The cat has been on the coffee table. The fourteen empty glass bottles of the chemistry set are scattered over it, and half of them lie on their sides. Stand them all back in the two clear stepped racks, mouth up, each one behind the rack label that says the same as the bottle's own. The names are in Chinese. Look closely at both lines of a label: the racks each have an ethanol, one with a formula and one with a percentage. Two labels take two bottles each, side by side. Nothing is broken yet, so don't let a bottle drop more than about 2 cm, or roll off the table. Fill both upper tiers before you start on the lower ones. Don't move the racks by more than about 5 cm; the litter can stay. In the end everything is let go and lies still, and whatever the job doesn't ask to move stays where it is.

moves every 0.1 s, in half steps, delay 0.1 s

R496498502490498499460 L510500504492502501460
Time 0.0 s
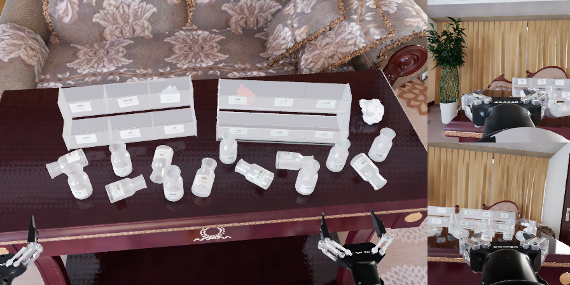C549 R572688365494499600600492506103e584702203 L397681354485491598599497515103e422697193

R492496503482498500460 L522502508484506500460
R482478506467494498463 L548494515470512501462
R473476506450492496482 L564496521456518502481e408494545
R471454509447490494493 L581480525454522505493e380500589
R468452512444488494500e791242689 L583484527449522506500
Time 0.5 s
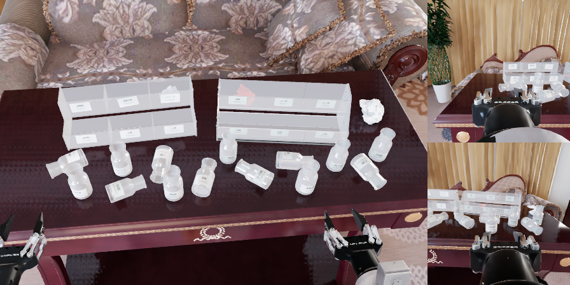C549 R567687366489531594599498512057e599695217 L410685358496526596600500504057e404691203

R469482505433488489500e761184694 L584484525451524505500
R473490500427490487500e701152698 L583500524442524508500e252258688
R487494497437494485500e636180663 L571506519445522511500e309236687
R502494494448498484500e582220622 L555508516447518512500e361116676
R513492498468502485500e538312572 L523506510463510513500e430130627
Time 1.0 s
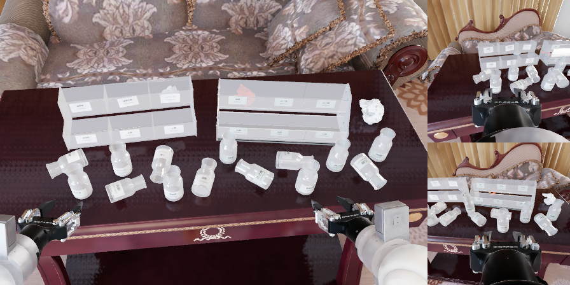C549 R560686366482564574598503521057e632658241 L431683364515557581599496485057e366657233

R515486507492502491500e508424528 L495506506474502512500e487218582
R506498502 L482504506488498511500e510366535
L492502503
hold
hold
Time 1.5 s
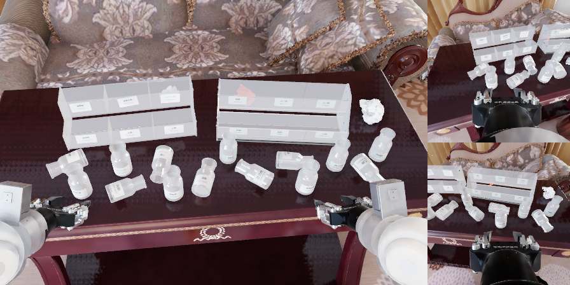C549 R562684367485567572598500520057e635640249 L430683365512567573599500484057e360617247

hold
L499492502503498500500
L497484500506496500500
L499488502514490499500
L497498503521484500500e501498511
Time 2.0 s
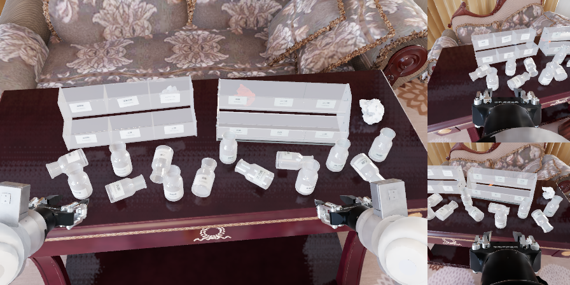C549 R562684367485567572598500520057e635640249 L429680366508562578599501489057e360617249

L500516497528480501500e504476538
L498522499534476503500
L504530493534478500500
L505528497536480502500e538488655
L502532504528482501500
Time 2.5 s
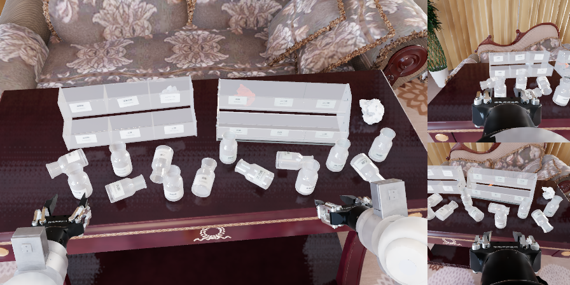C549 R562684367485567572598500520057e635640249 L427682367487531594599502513057e364613266

L503530515521486500500
L496518523513492501500e510550543
L497512524e490550496
L493502515
L498498506
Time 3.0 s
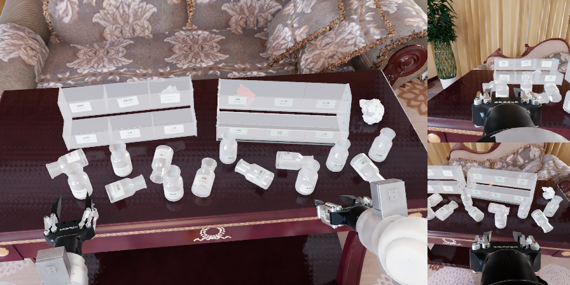C549 R562684367485567572598500520057e635640249 L427686371481522596598500519057e368619283

hold
hold
L497504516
L494508532
L488510553503500500500e497528503
L485512566e497534503
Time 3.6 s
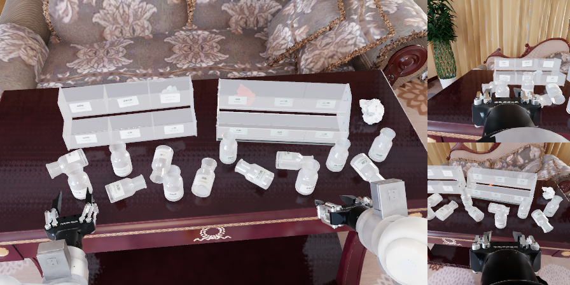C549 R562684367485567572598500520057e635640249 L426688377483522596598499518057e369620285

L478514563
L486508556
L493506539
L493502523e497522497
L496502510502500501460e492528491
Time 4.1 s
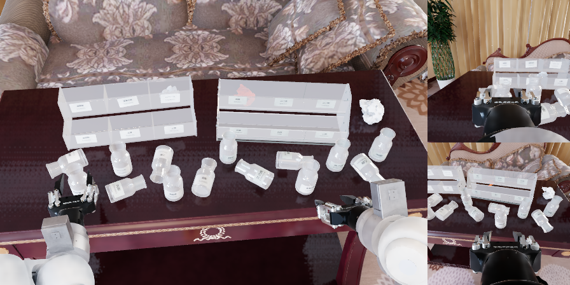C549 R562684367485567572598500520057e635640249 L423691388482522596598500519057e369624286

L496500505502498501460
L500498503500500500460
L502498501500500500467
L500498500500500500467
L500498500500500500467
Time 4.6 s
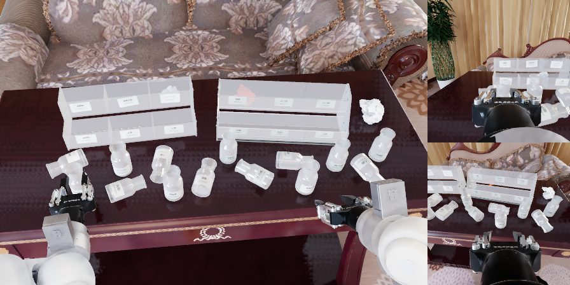C549 R562684367485567572598500520057e635640249 L423691389481521596598500520034e368626285

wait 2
L502482501
L502468504
L510434516503502500490
L515410526
L527394548503506500490
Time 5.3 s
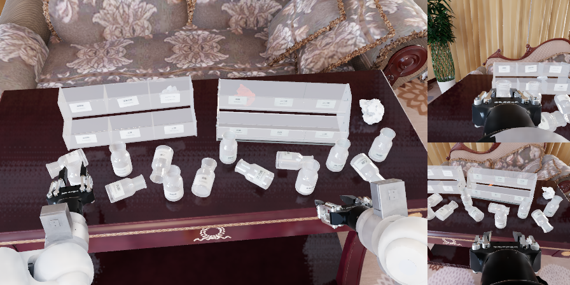C549 R562684367485567572598500520057e635640249 L424680392481522596598500519034e369623285

L536396563503508500490e509468511
L541410584503506500490
L547428596503506500490
L552448608502508501490
L552464614502508501490
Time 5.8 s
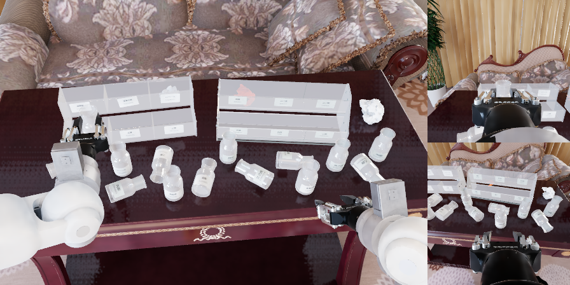C549 R562684367485567572598500520057e635640249 L437660413489522597599500511034e375615293

L551474615503506500490
L549484617503506500490
L546484614502506501490
L540484609500506500490
L523490581
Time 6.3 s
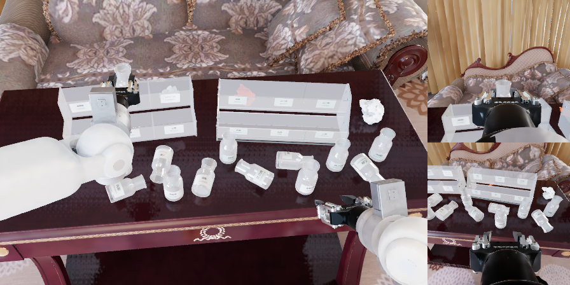C549 R562684367485567572598500520057e635640249 L452656441498521598600500503034e389613309

L504500554502502501490
L498508530
L496508517
L499506507
L500504503
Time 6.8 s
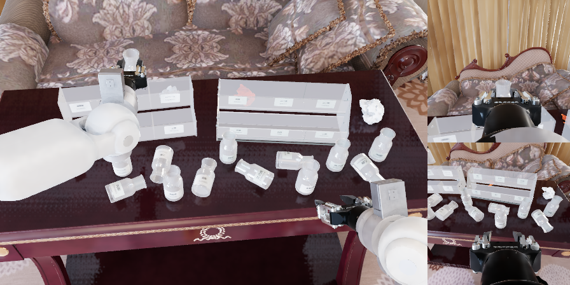C549 R562684367485567572598500520057e635640249 L452657449498521598600500502034e394614314

hold
hold
L503506503
L507512504
L506526502
L502536501
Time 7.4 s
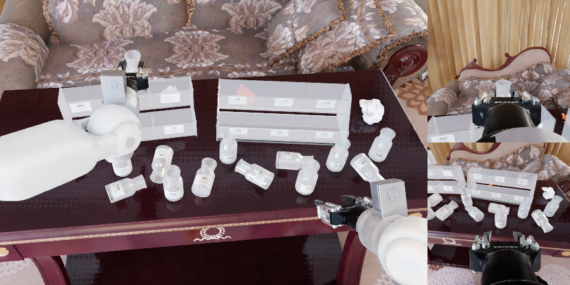C549 R562684367485567572598500520057e635640249 L454659449499520598600500501034e395616315

L497548500
L499554502
L500554500
L500550500
L499536502
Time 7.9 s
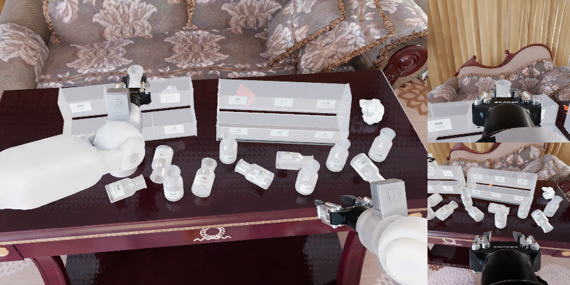C549 R562684367485567572598500520057e635640249 L453671449498521598600500502034e397621317

L499524502
L499512502501500498517
L502506501501500498517
L502504501500500500514
L500502500500500500505
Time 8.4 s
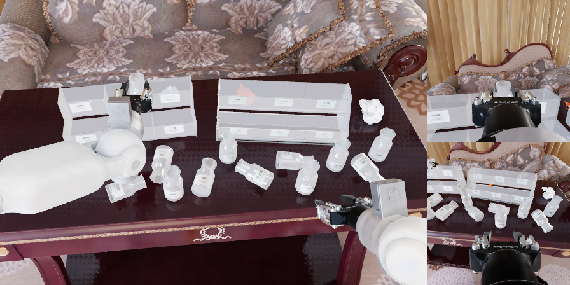C549 R562684367485567572598500520057e635640249 L453675450498520598600500502049e397622317

hold
hold
L501484480
L502466464499502502500
L506462444499512502500
L506470431497520500500
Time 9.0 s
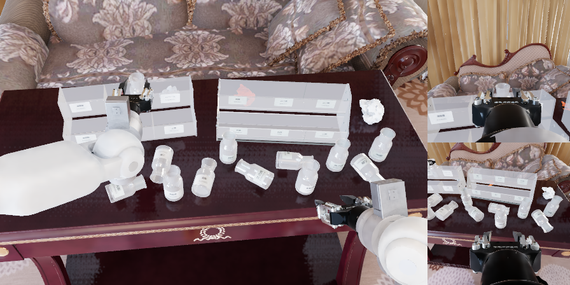C549 R562684367485567572598500520057e635640249 L454669443502520598600500498049e392620312

L509508410497526500500
L518532394497530500500
L518550375494536500508
L520538370497540500508
L516536366498538499505
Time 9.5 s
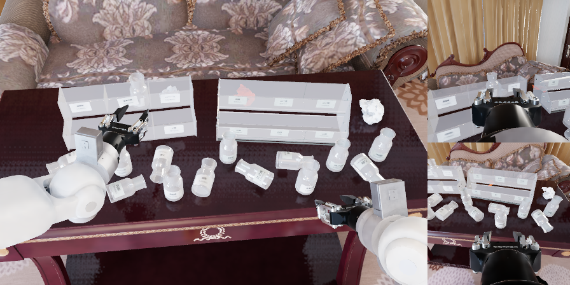C549 R562684367485567572598500520057e635640249 L457674416530522593595501468055e375620293

L519538365497538497500
L517536364498540499500
L515536367498542499500
L516534384498540499500
L516530402501538498500
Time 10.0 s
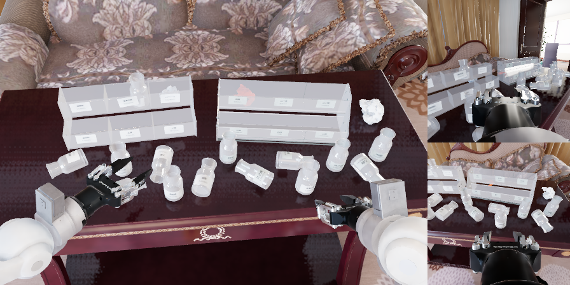C549 R562684367485567572598500520057e635640249 L463684382564522574576500435056e362625269

L516520445501526498500
L509516484498514499500
L511506499500508500500
L508506507
L505502504
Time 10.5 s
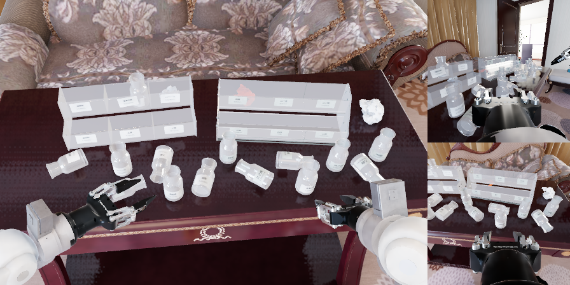C549 R562684367485567572598500520057e635640249 L467687375574521564565500424056e361627265

hold
hold
hold
L511504512
L523506522
L541510533
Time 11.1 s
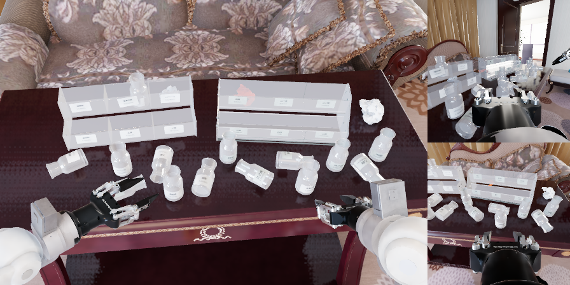C549 R562684367485567572598500520057e635640249 L470687377574521564566500424056e363626271

L550514543
L548516542
L539514537
L523510525
L514504515
